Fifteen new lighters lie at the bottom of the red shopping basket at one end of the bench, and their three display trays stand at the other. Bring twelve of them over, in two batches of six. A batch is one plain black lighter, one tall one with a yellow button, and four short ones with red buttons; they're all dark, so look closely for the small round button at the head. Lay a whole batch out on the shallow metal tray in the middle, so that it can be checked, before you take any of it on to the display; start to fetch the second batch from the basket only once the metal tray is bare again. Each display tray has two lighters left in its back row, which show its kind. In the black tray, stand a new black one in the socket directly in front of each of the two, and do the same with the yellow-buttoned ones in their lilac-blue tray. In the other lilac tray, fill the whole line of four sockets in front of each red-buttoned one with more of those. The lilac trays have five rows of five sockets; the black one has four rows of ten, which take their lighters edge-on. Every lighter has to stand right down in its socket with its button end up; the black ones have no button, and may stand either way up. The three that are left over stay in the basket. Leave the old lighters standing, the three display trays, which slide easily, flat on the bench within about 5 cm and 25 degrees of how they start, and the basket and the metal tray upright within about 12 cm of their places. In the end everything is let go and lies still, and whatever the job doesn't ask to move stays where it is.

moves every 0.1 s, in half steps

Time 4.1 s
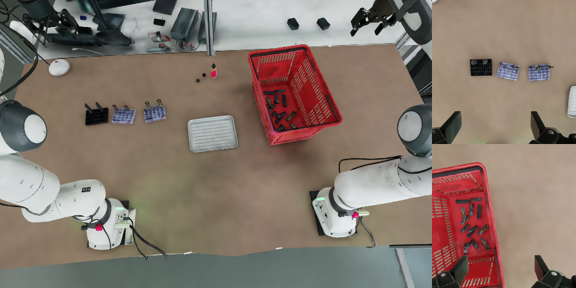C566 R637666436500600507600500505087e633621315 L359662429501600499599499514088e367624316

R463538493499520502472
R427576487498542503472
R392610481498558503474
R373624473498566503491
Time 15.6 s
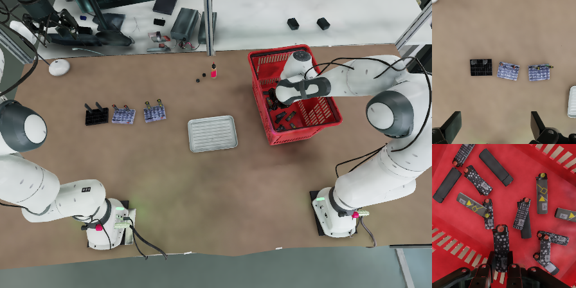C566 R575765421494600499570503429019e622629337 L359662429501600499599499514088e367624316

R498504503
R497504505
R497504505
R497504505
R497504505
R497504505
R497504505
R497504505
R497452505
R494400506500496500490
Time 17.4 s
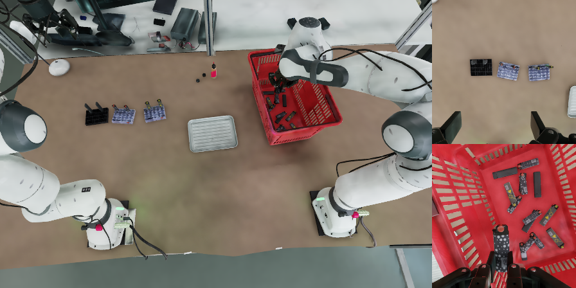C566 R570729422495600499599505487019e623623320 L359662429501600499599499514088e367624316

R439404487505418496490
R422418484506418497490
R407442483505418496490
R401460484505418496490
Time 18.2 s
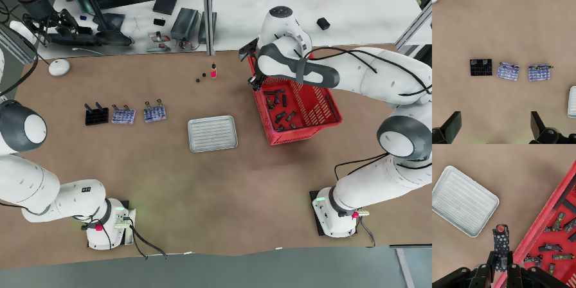C566 R542713413494600499573505569019e619624321 L359662429501600499599499514088e367624316

R405560511505418491490
R408568513507418492490
R410576514507418492490
R412582515507416495490
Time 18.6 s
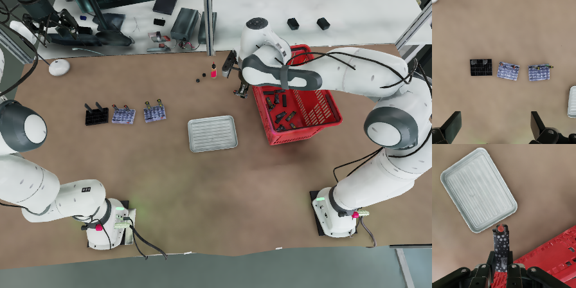C566 R527724410498600497531504595019e613628332 L359662429501600499599499514088e367624316

R415588517507416495490
R417592518508416498490
R421596518508416498490
R422598516508416498490
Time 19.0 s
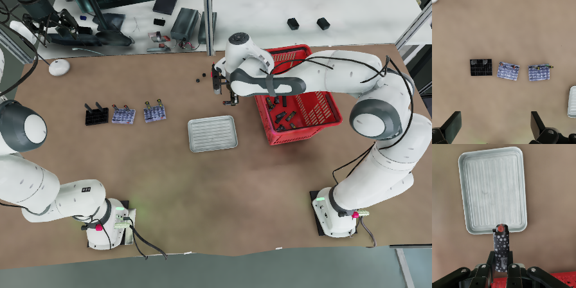C566 R516737409500600497487503599019e607635341 L359662429501600499599499514088e367624316

R425600516506416497490
R425602516506416497490
R425604516505416498490
R423606515505416498490
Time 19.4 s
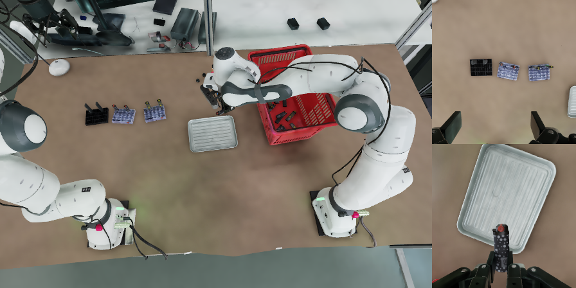C566 R507751407502600497446503584019e601643349 L359662429501600499599499514088e367624316

R426606514505416498490
R424604513505416498490
R427598512504416500490
R429594513504416500490
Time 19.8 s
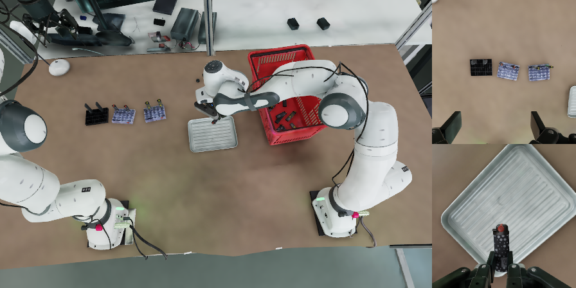C566 R499766406504600497415504552019e595654355 L359662429501600499599499514088e367624316

R435586514504416500490
R439582514504416500490
R447576514504416500490
R453572515503416499490
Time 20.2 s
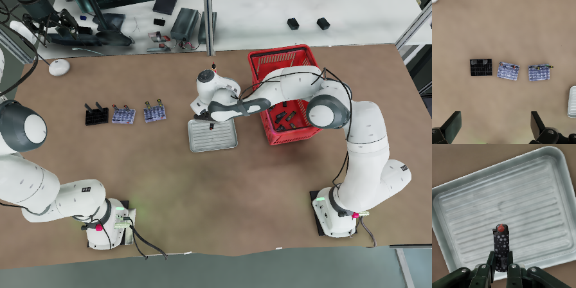C566 R492777406504600498401504510019e589664359 L359662429501600499599499514088e367624316

R460572514505440498490
R467572514505464498490
R477564512507484499490
R481556514507492499490
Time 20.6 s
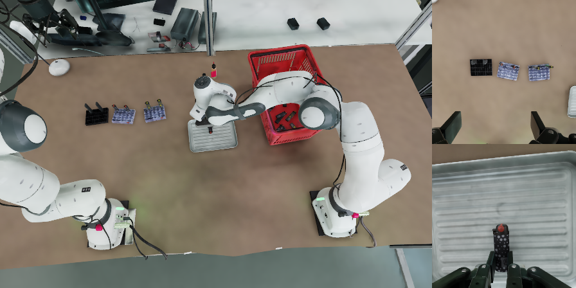C566 R489786405505600497401504491019e586671361 L359662429501600499599499514088e367624316

R486538517509496500490
R488524518509498500490
R489514519509498500490
R490510517510498499490
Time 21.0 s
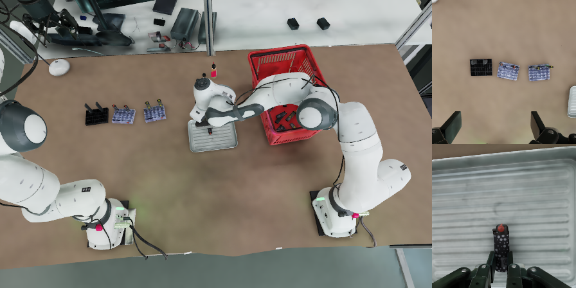C566 R489788405504600497401504490019e586673362 L359662429501600499599499514088e367624316

R491510516510498499490
R492512514510496499490
R491512511507498499490
R493510508
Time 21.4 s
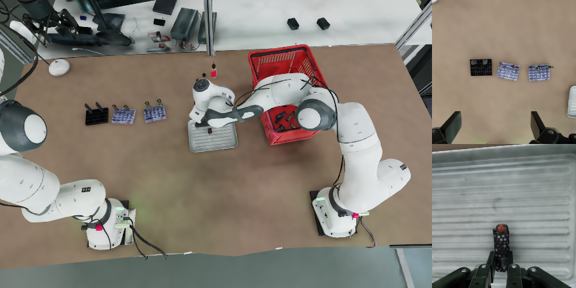C566 R488789407505600500401505488019e585674362 L359662429501600499599499514088e367624316

R494506506
R498502503
hold
hold
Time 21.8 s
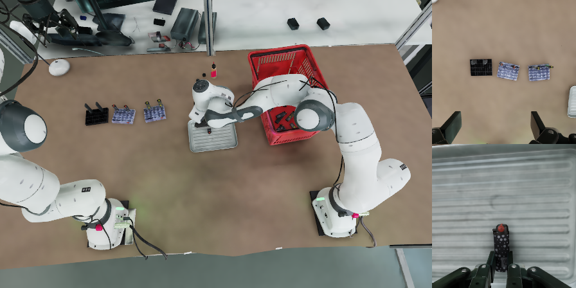C566 R487790407504600501401504488019e584675362 L359662429501600499599499514088e367624316

hold
hold
hold
hold
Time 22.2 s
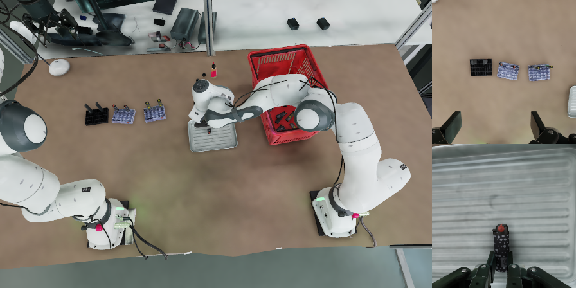C566 R487790408504600501401504489019e584675362 L359662429501600499599499514088e367624316

hold
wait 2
R503498499500500500514
R503498499500500500509
R503496499500500500509
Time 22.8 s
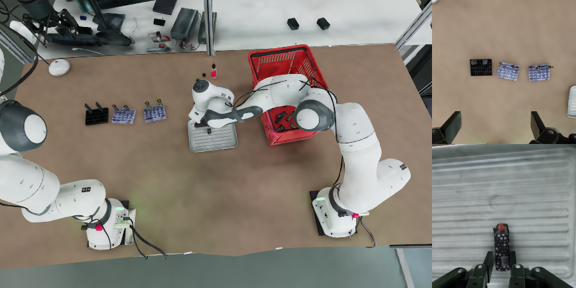C566 R487790407504600501401504489027e584675362 L359662429501600499599499514088e367624316

R503496499
R503482499
R503466499
R519420506500500500507
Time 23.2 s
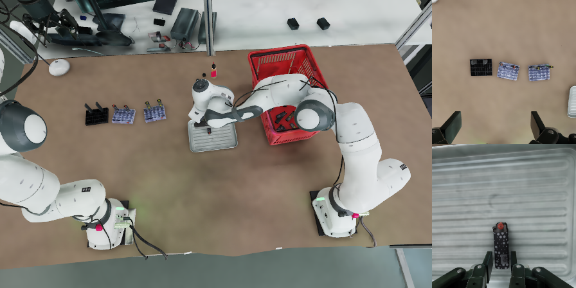C566 R486788408504600501401504489028e585674362 L359662429501600499599499514088e367624316

R541376513498502499507
R570348518494502499506
R593334517492502498500
R606336515488500498500
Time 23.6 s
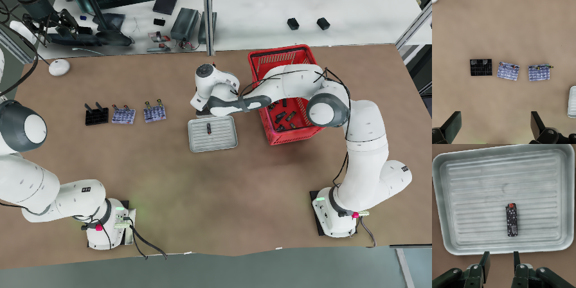C566 R492768414502600503400503493035e592663361 L359662429501600499599499514088e367624316

R609342510487498499500
R608350507487498499500
R604354507487498499500
R605358508487496499500
